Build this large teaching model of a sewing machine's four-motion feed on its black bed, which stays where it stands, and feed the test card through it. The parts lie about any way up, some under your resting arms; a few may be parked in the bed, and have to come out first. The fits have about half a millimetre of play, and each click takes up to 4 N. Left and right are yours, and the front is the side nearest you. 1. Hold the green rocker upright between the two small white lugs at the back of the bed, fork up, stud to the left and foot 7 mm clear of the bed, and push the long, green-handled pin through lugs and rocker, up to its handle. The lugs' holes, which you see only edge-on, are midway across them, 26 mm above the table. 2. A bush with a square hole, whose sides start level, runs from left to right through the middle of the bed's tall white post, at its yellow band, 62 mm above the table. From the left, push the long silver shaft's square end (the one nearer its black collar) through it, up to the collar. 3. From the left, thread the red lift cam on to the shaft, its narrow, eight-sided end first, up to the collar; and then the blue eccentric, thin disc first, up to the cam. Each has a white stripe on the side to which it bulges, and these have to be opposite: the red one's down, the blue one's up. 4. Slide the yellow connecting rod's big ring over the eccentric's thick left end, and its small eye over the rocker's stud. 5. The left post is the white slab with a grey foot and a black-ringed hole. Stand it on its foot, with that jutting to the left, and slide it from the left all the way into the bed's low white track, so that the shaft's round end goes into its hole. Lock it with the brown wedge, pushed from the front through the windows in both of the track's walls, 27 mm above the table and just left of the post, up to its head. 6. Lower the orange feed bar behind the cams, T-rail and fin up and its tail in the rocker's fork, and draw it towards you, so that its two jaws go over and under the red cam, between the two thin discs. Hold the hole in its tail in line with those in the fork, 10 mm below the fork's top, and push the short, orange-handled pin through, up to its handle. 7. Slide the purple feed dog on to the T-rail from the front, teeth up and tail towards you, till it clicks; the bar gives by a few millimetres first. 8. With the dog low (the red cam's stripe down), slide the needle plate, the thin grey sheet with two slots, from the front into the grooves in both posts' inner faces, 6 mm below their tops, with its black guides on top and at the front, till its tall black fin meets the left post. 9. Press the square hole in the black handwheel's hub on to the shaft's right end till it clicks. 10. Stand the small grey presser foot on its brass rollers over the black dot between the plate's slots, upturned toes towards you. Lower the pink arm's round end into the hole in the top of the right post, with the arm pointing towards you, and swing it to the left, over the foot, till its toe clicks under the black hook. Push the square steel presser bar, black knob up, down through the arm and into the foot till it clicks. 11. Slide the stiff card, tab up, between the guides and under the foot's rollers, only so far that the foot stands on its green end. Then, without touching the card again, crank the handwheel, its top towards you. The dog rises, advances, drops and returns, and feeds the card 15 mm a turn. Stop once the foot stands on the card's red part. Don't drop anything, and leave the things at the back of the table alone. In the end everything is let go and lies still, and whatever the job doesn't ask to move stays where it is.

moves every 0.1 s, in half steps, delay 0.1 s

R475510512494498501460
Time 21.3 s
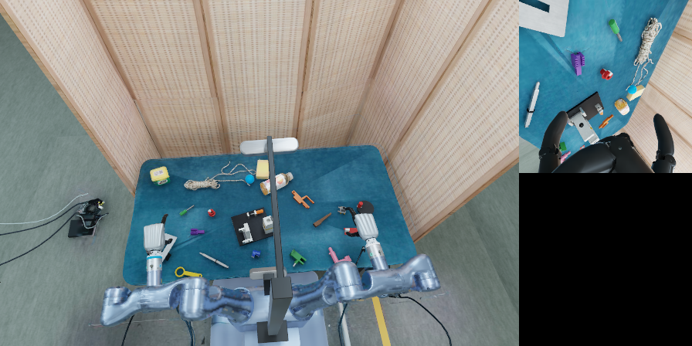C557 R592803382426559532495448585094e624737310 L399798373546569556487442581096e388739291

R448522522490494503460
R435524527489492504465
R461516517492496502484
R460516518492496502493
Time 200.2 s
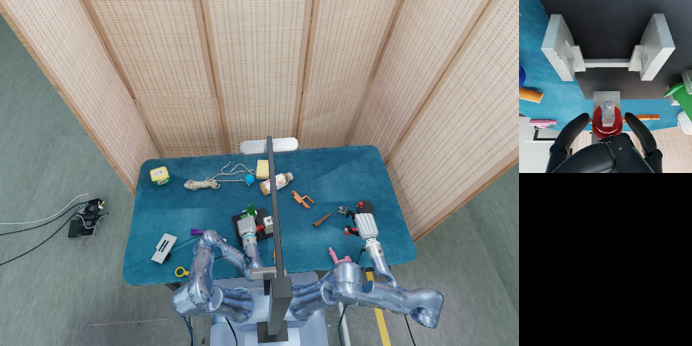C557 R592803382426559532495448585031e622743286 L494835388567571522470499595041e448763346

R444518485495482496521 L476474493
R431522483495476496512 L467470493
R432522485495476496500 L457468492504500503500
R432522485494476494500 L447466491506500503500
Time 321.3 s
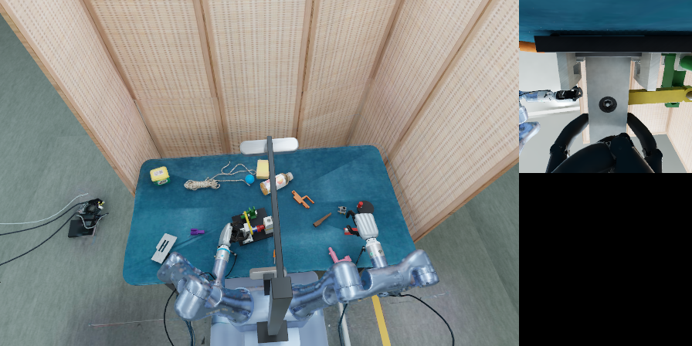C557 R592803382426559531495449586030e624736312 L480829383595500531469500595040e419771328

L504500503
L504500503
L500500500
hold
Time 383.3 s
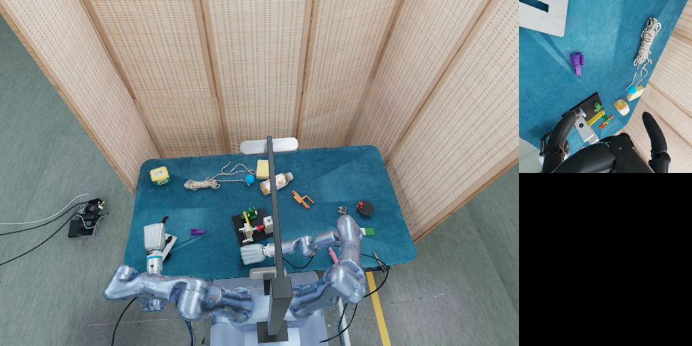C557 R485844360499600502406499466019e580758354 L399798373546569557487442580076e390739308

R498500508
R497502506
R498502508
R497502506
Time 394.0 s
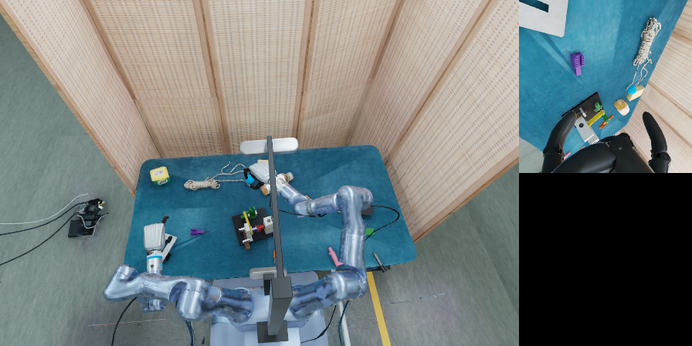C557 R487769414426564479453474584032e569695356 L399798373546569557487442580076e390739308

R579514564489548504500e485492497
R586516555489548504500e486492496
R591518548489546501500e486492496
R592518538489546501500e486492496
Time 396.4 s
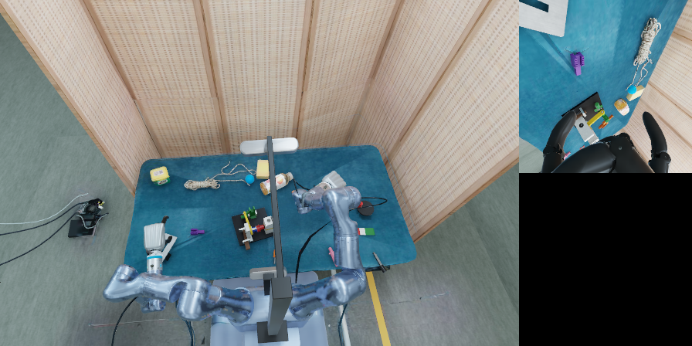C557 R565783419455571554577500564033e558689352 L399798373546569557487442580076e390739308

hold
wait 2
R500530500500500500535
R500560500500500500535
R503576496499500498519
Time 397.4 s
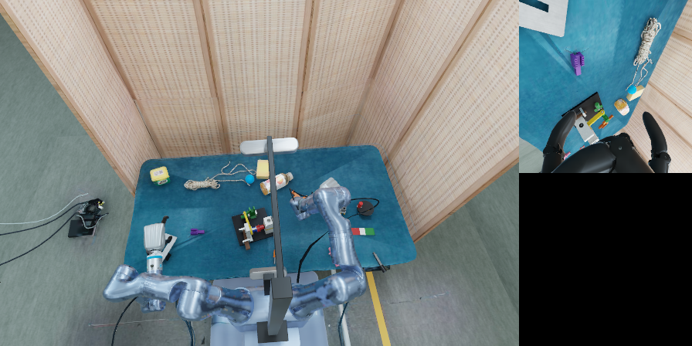C557 R565800419455570555577500563064e553702359 L399798373546569557487442580076e390739308

R502552499
R502550499
R501560502
R502576495
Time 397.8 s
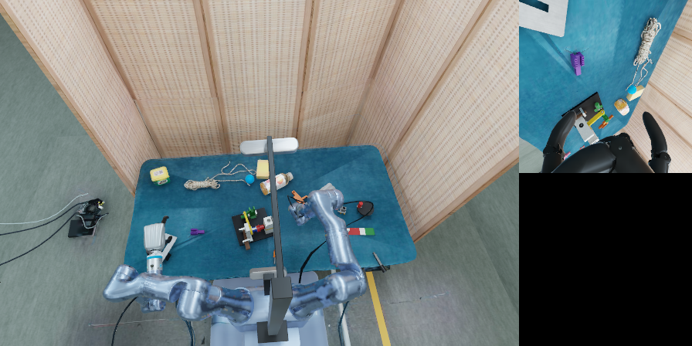C557 R565810419455570555577500563064e551711362 L399798373546569557487442580076e390739308

R501552497
R502552499
R502562503
R500572496
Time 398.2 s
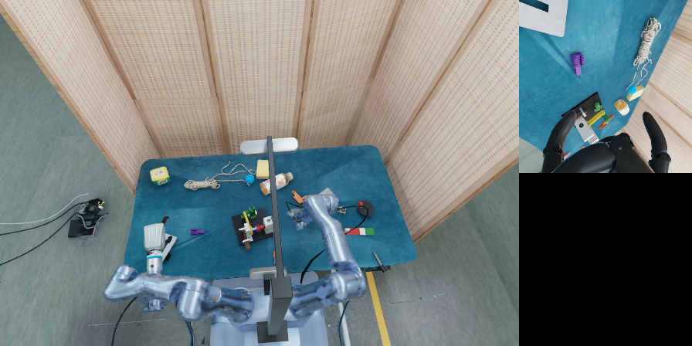C557 R565822419455571555577500563064e550722364 L399798373546569557487442580076e390739308

R501552497
R497540504
R495536507
R491534505
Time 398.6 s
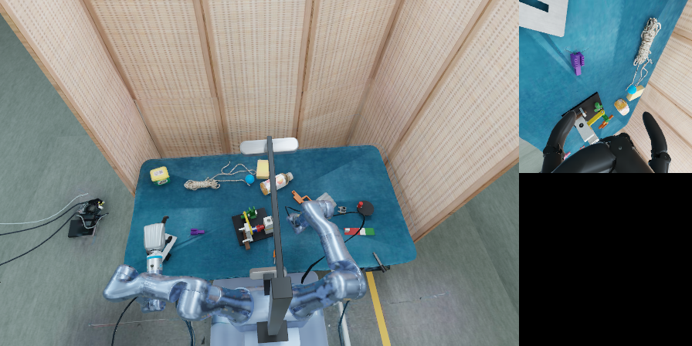C557 R565833420455571555577500564064e549733363 L399798373546569557487442580077e390739308

R496528505
R497522504
R498518501
R498516501
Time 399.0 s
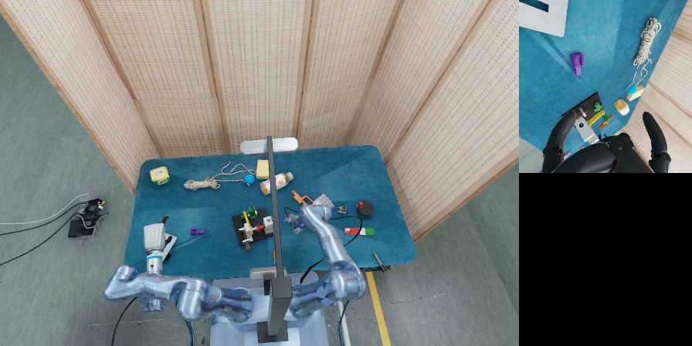C557 R563838421455571554577500564064e548738362 L399798373546569557487442580077e390739308

R499516503
R499516503
R498516501
R498510501
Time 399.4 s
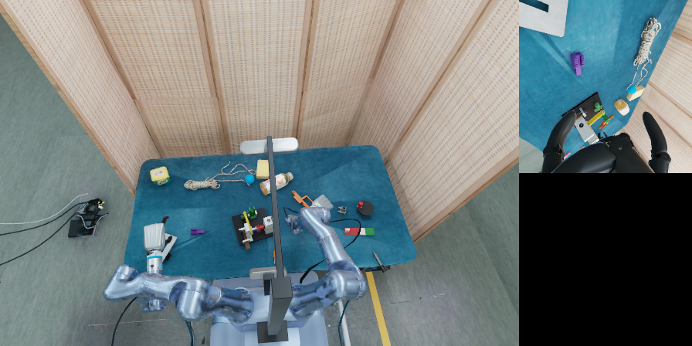C557 R563841421455571554577500564064e547741362 L399798373546569557487442580077e390739308

R500504500
hold
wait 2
R499504503
R497508506
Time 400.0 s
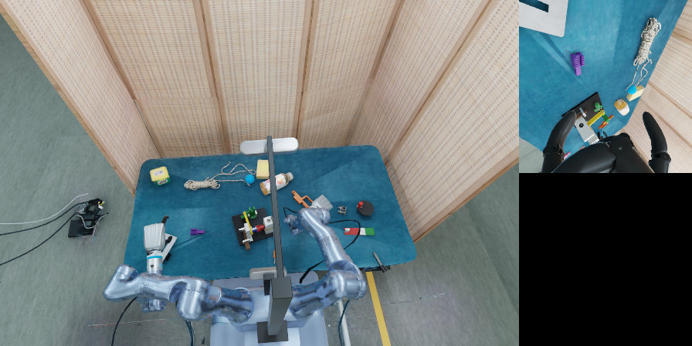C557 R563841422455571554577500564064e547743361 L399798373546569557487442580077e390739308

R492512507
R491512505
R493510504
R493512504
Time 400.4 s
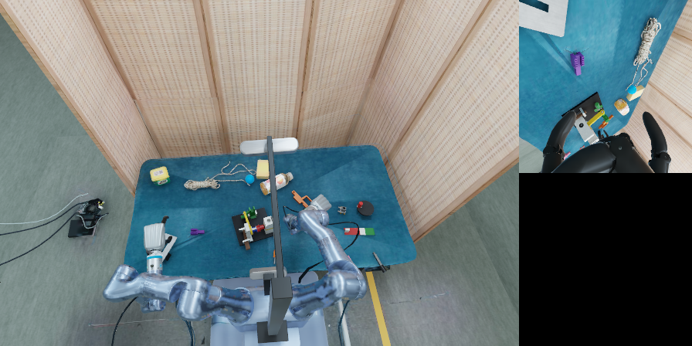C557 R562843423455571554577500564064e546745361 L399798373546569557487442580077e390739308

R491512505
R491514505
R491512505
R494508501
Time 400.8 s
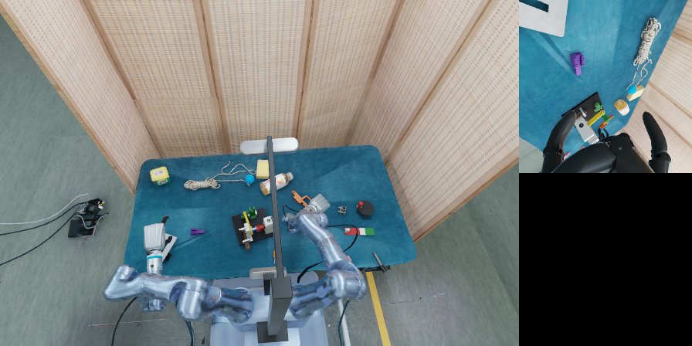C557 R560845425455571554577499564064e546749359 L399798373546569557487442580077e390739308

R494510501
R494510506
R493510504
R496506500
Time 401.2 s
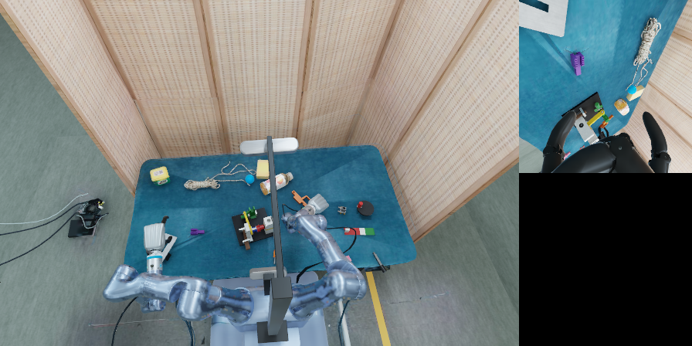C557 R560847426455571554577500564064e545751358 L399798373546569557487442580077e390739308

R499504498
hold
hold
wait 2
R499500498501500502460
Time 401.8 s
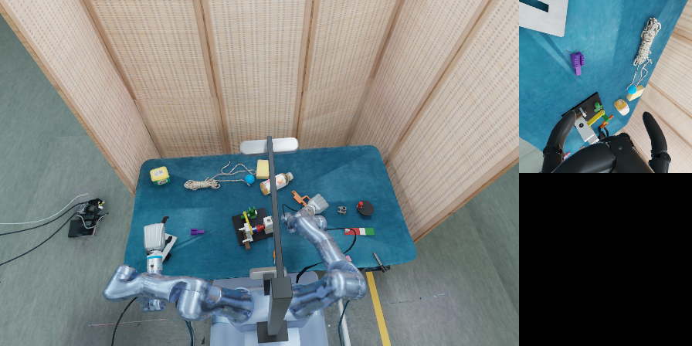C557 R559847426455571554577500564064e545751358 L399798373546569557487442580077e390739308

R499500498501500502460
R500500500500500500460
R501498502500500500460
R500498500500500500460
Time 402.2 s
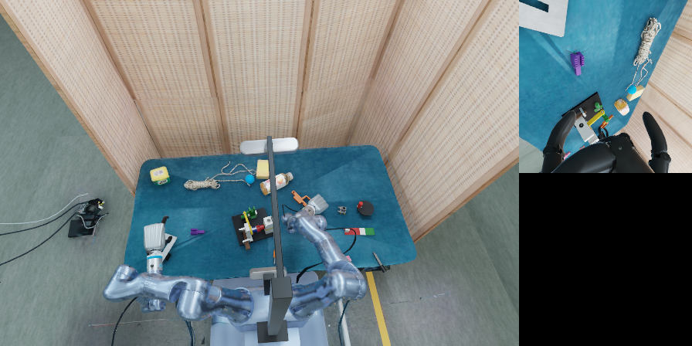C557 R559847426455571555577500564052e545751358 L399798373546569557487442580077e390739308

hold
hold
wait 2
R501476502
R501452502
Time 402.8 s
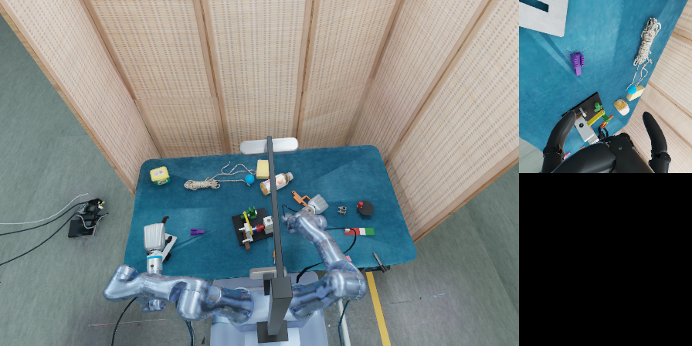C557 R559847425455571554577501564052e546749359 L399798373546569557487442580077e390739308

R494424506502502503490
R485412502500502509490
R466428492498506522490
R451450486498510533490
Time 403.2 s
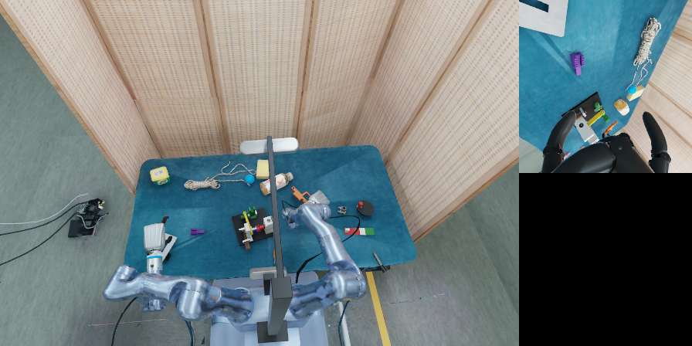C557 R556831424451567555578507562052e548733363 L399798373546569557487442580077e390739308

R442466477496510539490
R444464481495508537490
R444464481495508537490
R444464481496510539490
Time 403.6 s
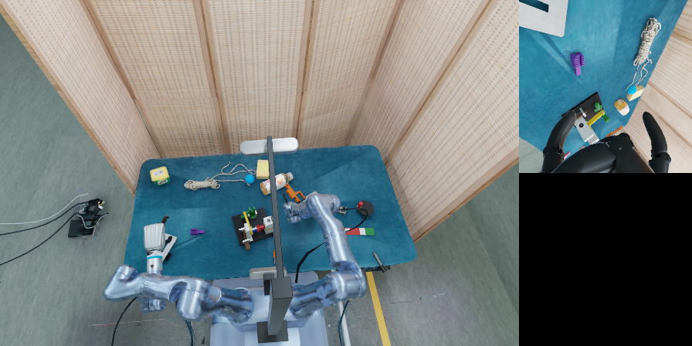C557 R546825420439556556578527556052e553721364 L399798373546569557487442580077e390739308

R444466478494510538490
R446466477494510538490
R445466480495512537490
R446470482495512537490
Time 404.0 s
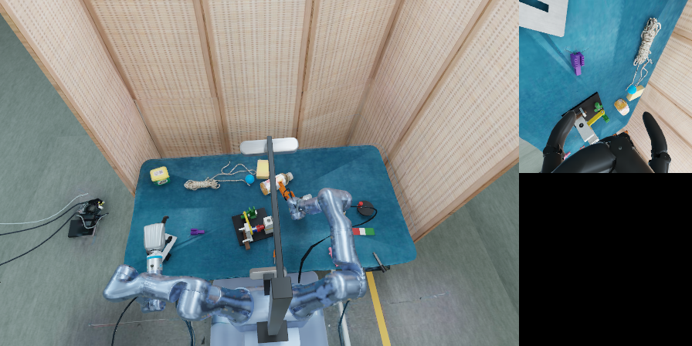C557 R534818415430540559571550549052e560712363 L399798373546569557487442580077e390739308

R446470482493514536490
R449472482491514537490
R447470483491516537490
R449472482492516534490
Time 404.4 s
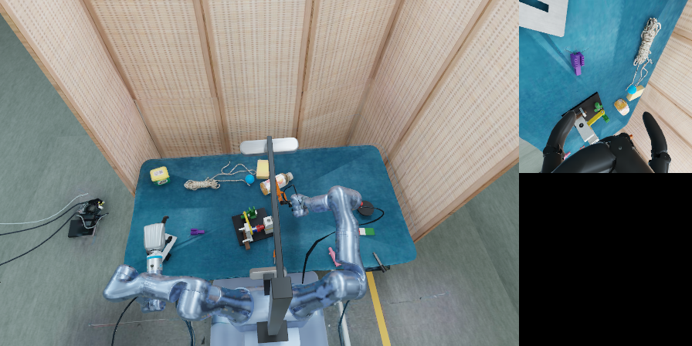C557 R523812411428525565560570540052e566708362 L399798373546569557487442580077e390739308

R447472483492516534490
R447474483492514534490
R450472484490514535490
R450470484490514535490
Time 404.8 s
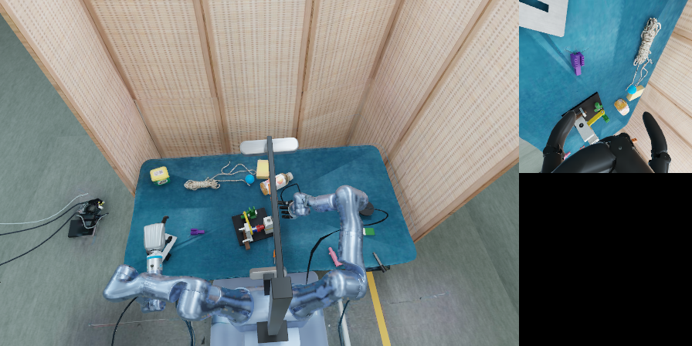C557 R513807408431512572544585529052e571707361 L399798373546569557487442580077e390739308

R455468489490516535490
R455466489490516535490
R458464491489516534490
R458462491489514534490
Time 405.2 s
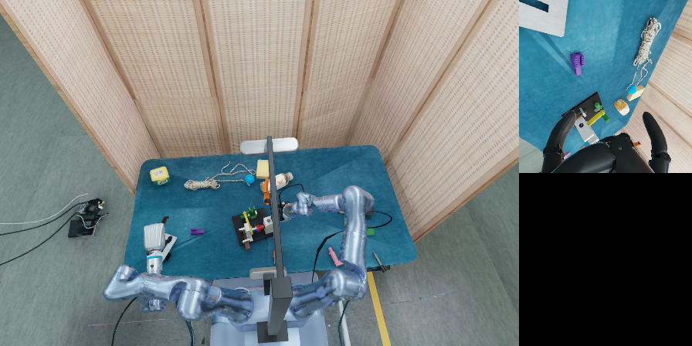C557 R504800405438501579524595518052e576707360 L399798373546569557487442580077e390739308

R463458495487516535490
R463458495487516535490
R464456497487516535490
R465458494489514534490
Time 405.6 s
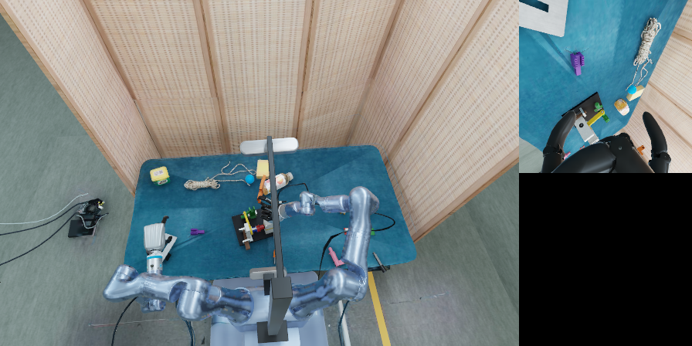C557 R496792404449495586502600507052e580708359 L399798373546569557487442580077e390739308

R469456497486516533490
R466456496486514533490
R470454499487514535490
R473456497487512535490
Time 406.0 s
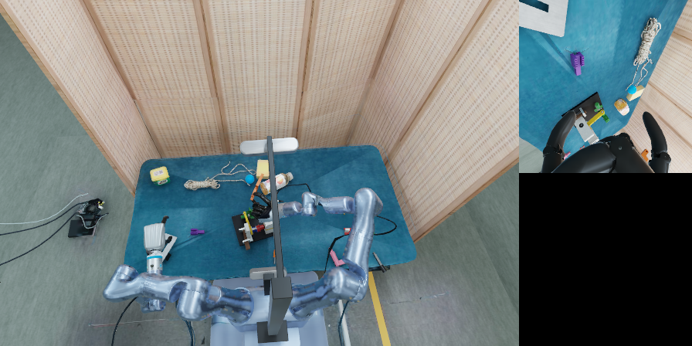C557 R489782403462493592475597497052e584711358 L399798373546569557487442580077e390739308

R477456499486512533490
R478454501486512533490
R482452501484512534490
R485454502484512534490
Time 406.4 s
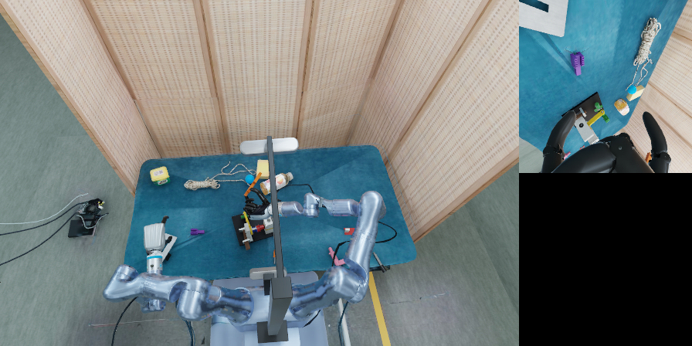C557 R485773403472495596452587491052e589717357 L399798373546569557487442580077e390739308

R487454505484512534490
R489452504487510535490
R490452503485510536490
R491454505484510534490
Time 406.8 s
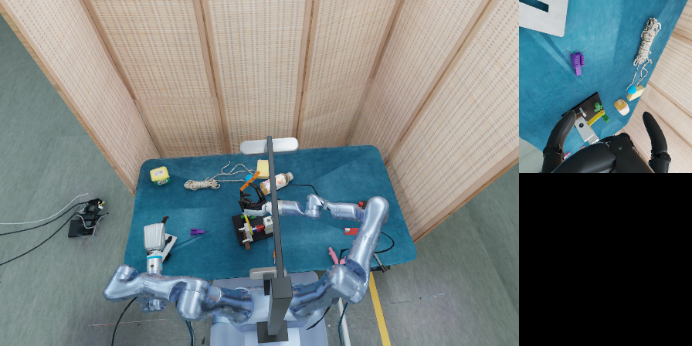C557 R483765404480500598434574487052e593725356 L399798373546569557487442580077e390739308

R496454505484510534490
R498452505485508536490
R503456505484508537490
R507456508484508537490
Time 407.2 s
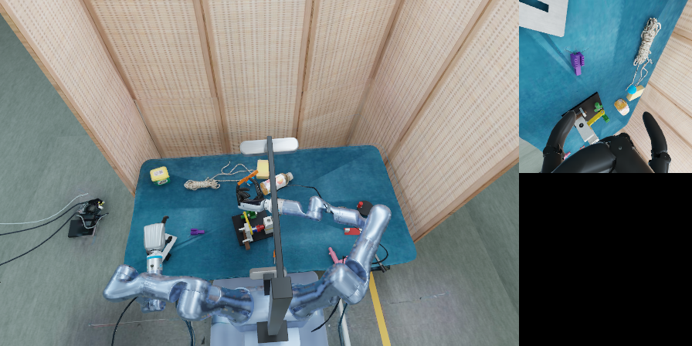C557 R482755405486507599417554484052e597736354 L399798373546569557487442580077e390739308

R510456506485506536490
R513456507484506537490
R515456506485504538490
R516458507485504538490
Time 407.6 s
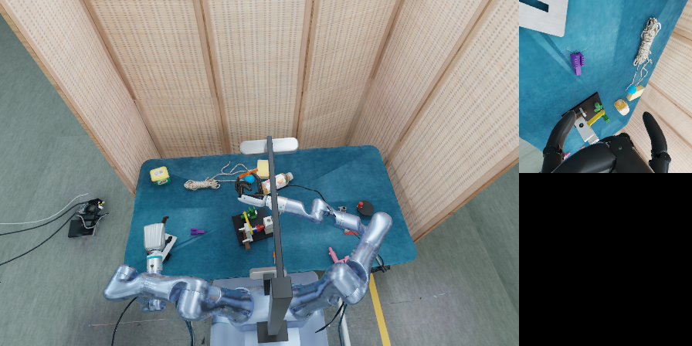C557 R484746406487515598406529483052e598744350 L399798373546569557487442580077e390739308

R520464507484504537490
R522468506485504536490
R525474504486502537490
R530482504486500537490
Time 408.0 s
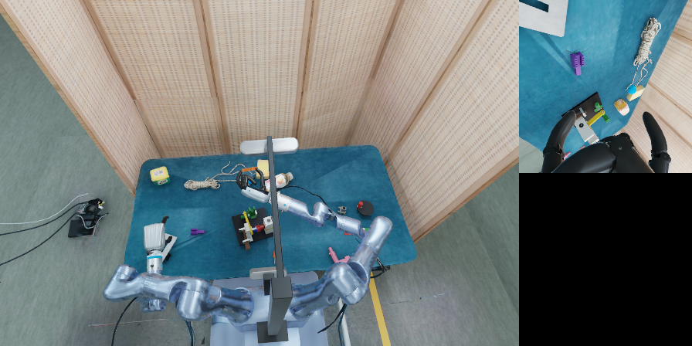C557 R487739407484522596401501484052e600748348 L399798373546569557487442580077e390739308

R536488503491500537490
R539490501491500537490
R540498498491498537490
R542502497494496538490
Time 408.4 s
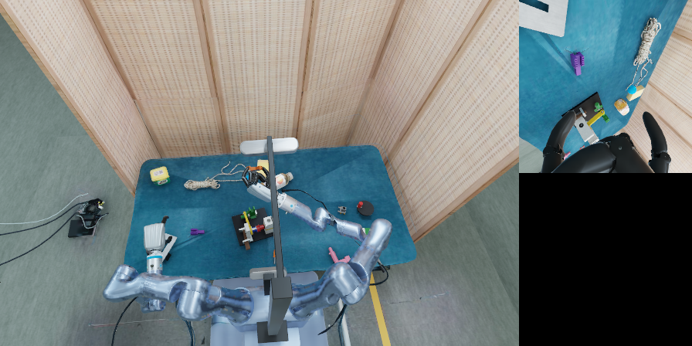C557 R494737408477525594405473484052e601751346 L399798373546569557487442580077e390739308

R539506497494496535490
R534504495496498530490
R528504496495498524490
R517504497498500513490
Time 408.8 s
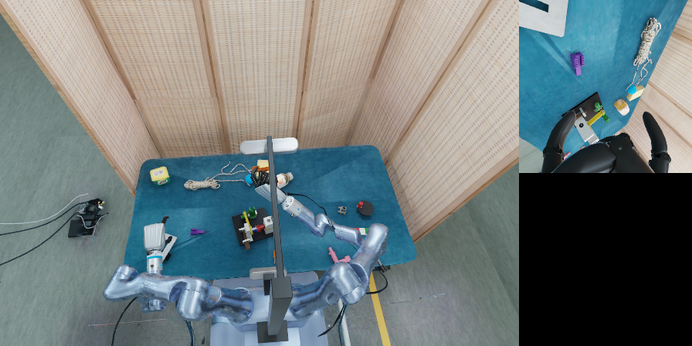C557 R502738407469523592414451483052e600756343 L399798373546569557487442580077e390739308

R513502499499500510490
R513504499498498513490
R515504498498498513490
R514504497497500511490
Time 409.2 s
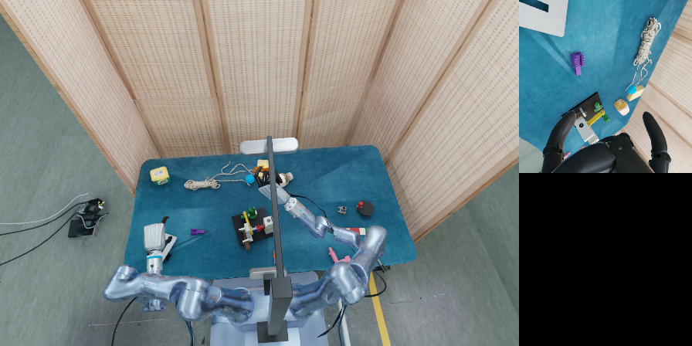C557 R505738407465522591420443483052e599759342 L399798373546569557487442580077e390739308

R515502498498500513490
R515504498496498514490
R509504500498498508490
hold
